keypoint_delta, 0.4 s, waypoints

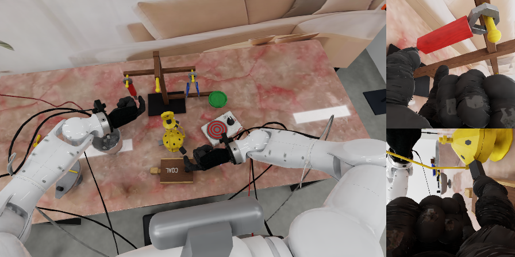R -13 819 259, -65 66 38, 71 33 63, 30, tips 10 -125 199, 7 -168 198, 8 -122 130, 21 -121 123, 31 -118 111. L -232 749 463, -3 48 87, 99 -10 8, 36, tips -12 118 190, -11 169 193, -1 122 125, 9 123 120, 18 125 100. Camera 914, 0 91 41, 100 0 0

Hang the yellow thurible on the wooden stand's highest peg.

R500500500496498497503501503t500500500i500500500l500500500 L502496477503502499494503498t500500500r500500500l500500500
